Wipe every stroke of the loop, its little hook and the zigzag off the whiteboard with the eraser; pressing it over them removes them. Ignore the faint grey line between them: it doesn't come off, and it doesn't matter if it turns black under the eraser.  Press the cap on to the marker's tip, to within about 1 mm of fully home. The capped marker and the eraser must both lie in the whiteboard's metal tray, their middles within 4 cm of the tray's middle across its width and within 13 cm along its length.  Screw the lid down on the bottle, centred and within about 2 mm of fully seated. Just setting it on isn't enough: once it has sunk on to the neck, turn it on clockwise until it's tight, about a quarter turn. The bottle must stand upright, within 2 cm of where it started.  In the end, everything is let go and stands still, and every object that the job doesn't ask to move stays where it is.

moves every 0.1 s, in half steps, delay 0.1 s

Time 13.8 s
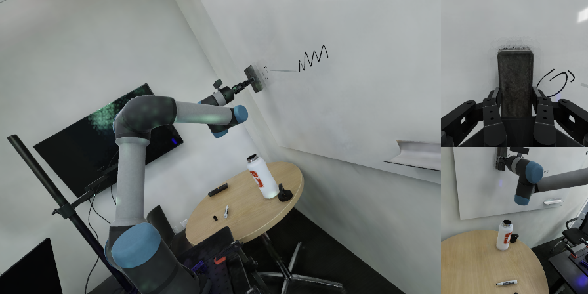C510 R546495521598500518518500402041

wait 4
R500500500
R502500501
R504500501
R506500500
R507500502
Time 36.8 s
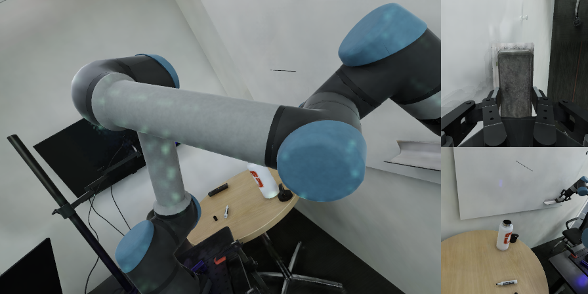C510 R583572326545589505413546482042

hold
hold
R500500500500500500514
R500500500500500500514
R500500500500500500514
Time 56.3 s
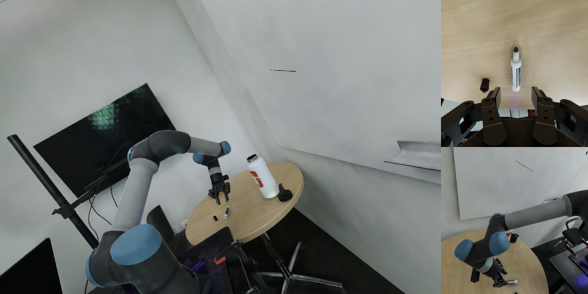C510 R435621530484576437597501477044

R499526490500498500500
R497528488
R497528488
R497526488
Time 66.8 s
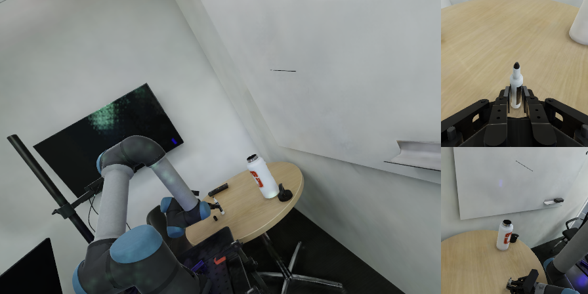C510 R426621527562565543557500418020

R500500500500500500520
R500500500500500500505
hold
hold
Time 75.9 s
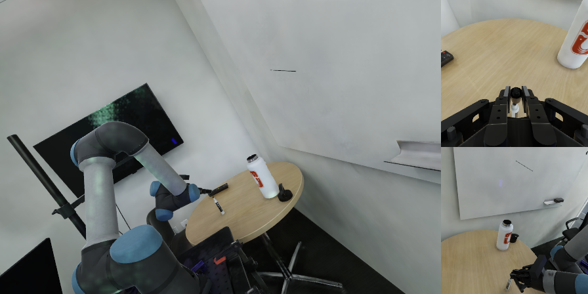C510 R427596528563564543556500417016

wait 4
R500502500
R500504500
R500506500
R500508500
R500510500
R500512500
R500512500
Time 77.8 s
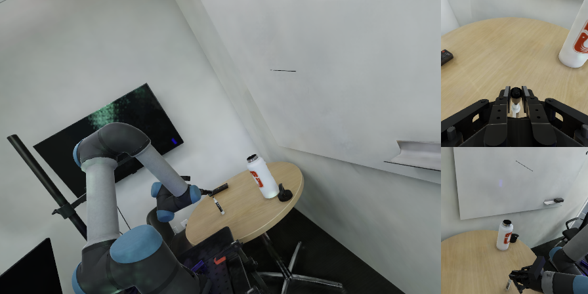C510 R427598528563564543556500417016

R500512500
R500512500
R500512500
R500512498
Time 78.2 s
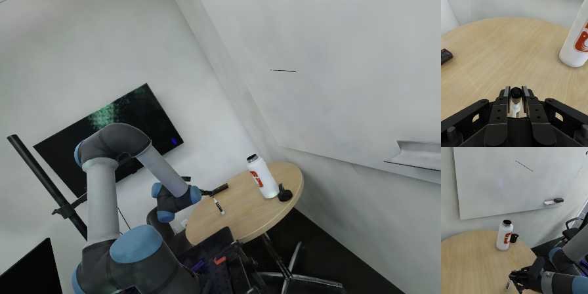C510 R427599528563564543556500417016

R500512498
R500512498
R500512498
R500512500
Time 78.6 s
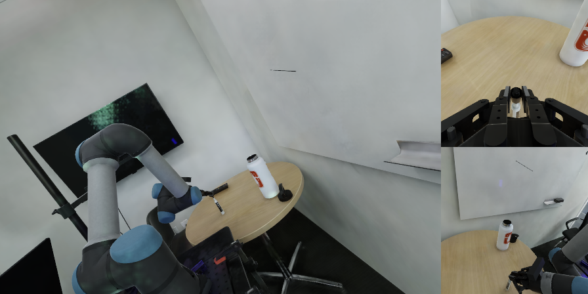C510 R427600528563564543556500417016

R500512500
R500512500
R500512500
R500512498
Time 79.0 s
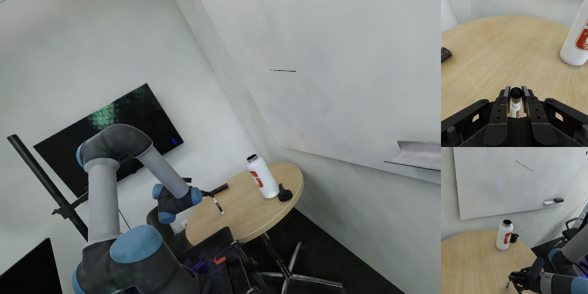C510 R427601528563564543556500417016

R500512498
R500512498
R500512498
R500512500
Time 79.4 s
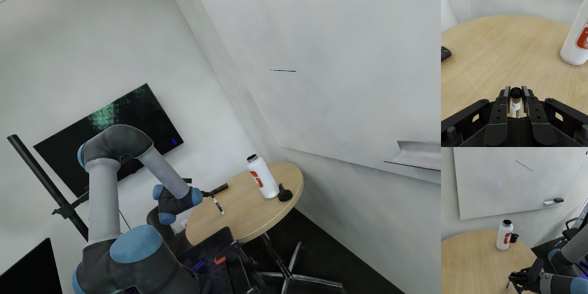C510 R427602528563564543556500417016

R500512500
R500512500
R500512500
R500512500
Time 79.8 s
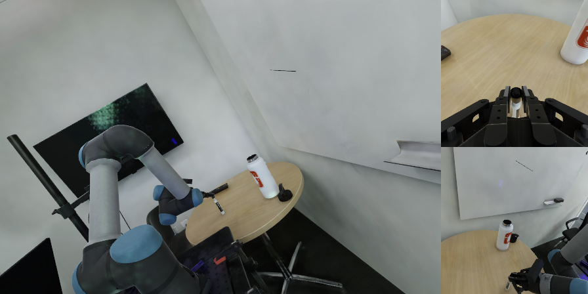C510 R427603528563564543556500417016

R500510498
R500510498
R500512498
R500512498
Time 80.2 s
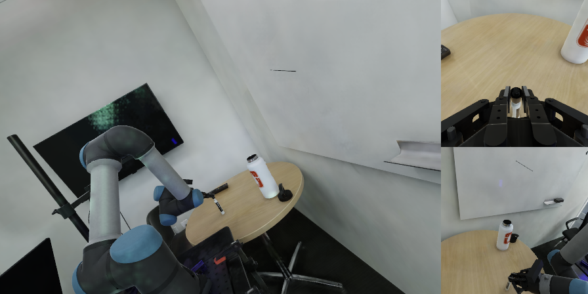C510 R427604528563564543556500417016

R500512498
R500512500
R500512500
R500512500
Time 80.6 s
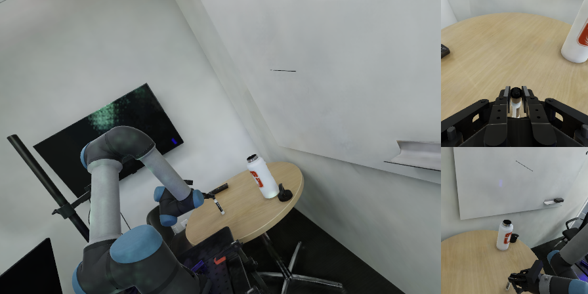C510 R427604528563564543556500417016

R500512500
R500512500
R500512498
R500512498
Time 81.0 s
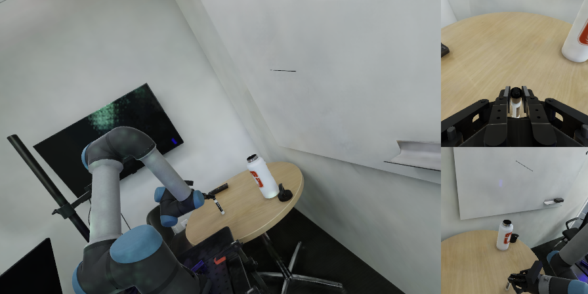C510 R427605528563564543556500417016

R500512498
R500512498
R500512498
R500512498
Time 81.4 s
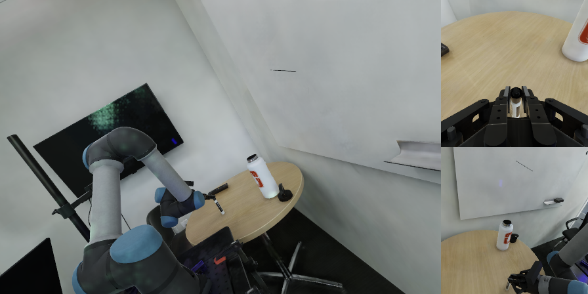C510 R427606528563564543556500417016

R500512500
R500512500
R500514498
R500500500
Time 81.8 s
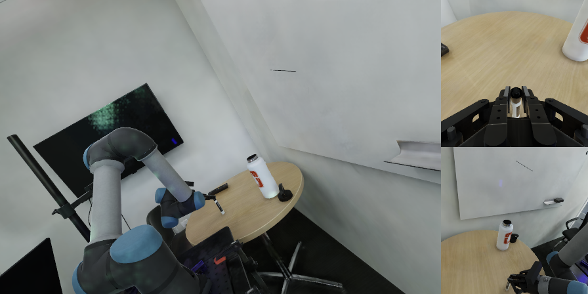C510 R427607528563564543556500417016

hold
hold
hold
hold
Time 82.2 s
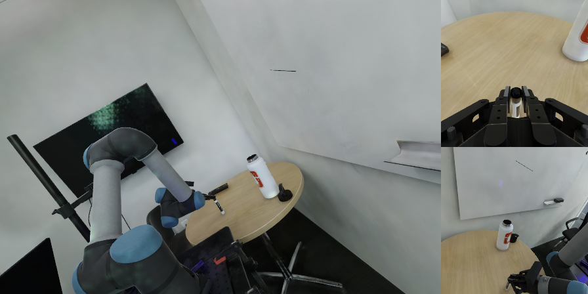C510 R427607528563564543556500417016

hold
R499460496
R500420492496498501490
R498384482492496500490
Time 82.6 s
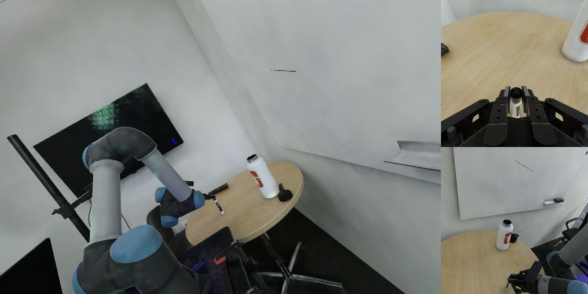C510 R427605528563564543556500417016

R497360474488496501490
R496348468484494500490
R495342462482494501490
R494338460480494501490
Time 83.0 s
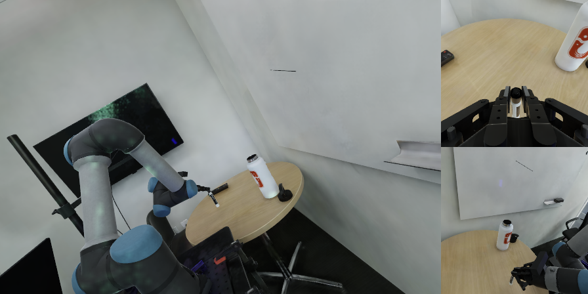C510 R427590526562566541558496419016

R494338460480494501490
R496378468484494500490
R496416476490496501490
R498452486494498500490
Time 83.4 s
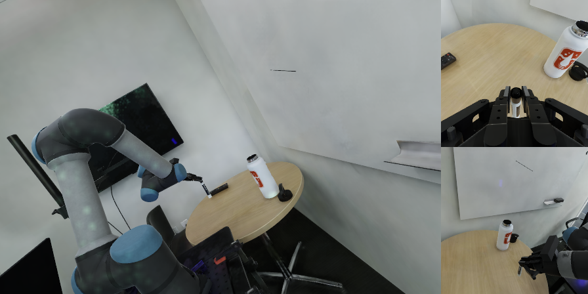C510 R426571522561570537560490421016

R500476494
R500488498
R500494500
R500496502
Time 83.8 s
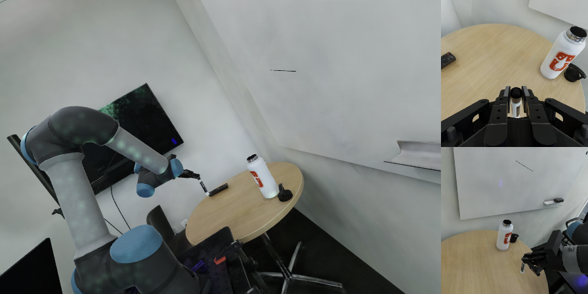C510 R426567520561571536561488421016

hold
hold
hold
hold
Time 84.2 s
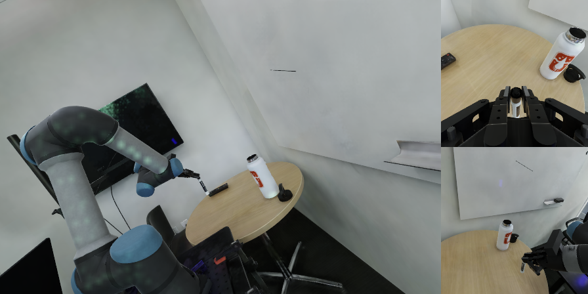C510 R426567521561570536560488421016

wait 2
R504502499
R514502498498498499490
R532502498495498497490
R554502494491498496490
R580504492486498493490
R606504488482498492490
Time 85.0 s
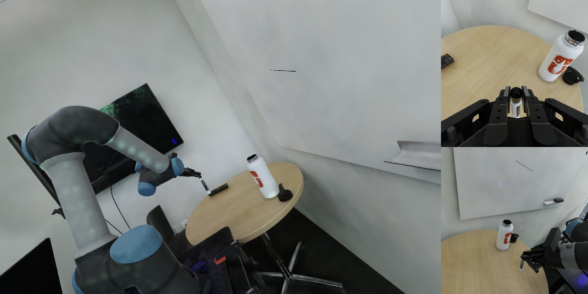C510 R429566521562570535561486422016

R630502484477496489490
R653502476472496488490
R673500466468494487490
R693500455464494487490
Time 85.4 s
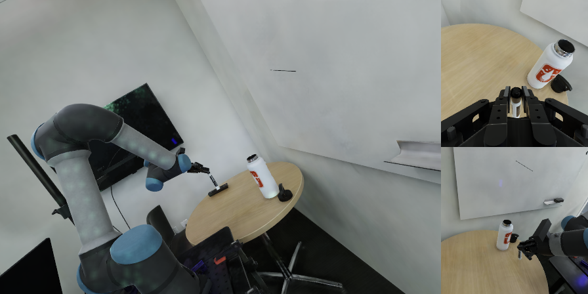C510 R444566519564571530561477424016

R708500441460492488490
R721500427458492488490
R731500410454492489490
R739498394452492491490
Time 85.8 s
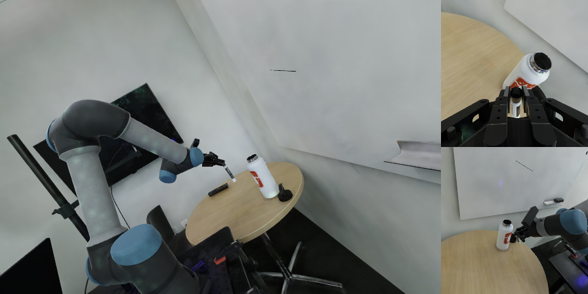C510 R468566513567571521561461431016

R685500414463494493490
R687500399462494495490
R693500383458492496490
R709498356454492497490
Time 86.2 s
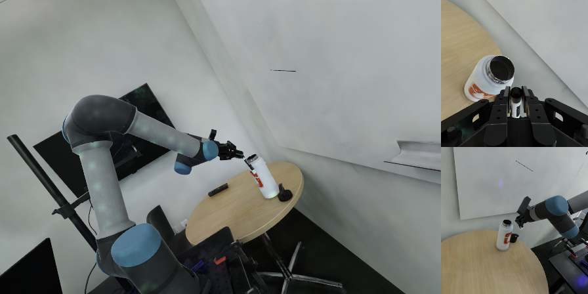C510 R493566501570571510562448441016

R668498381463494499490
R673498361459492500490
R677498342457492503490
R688498314452492504490
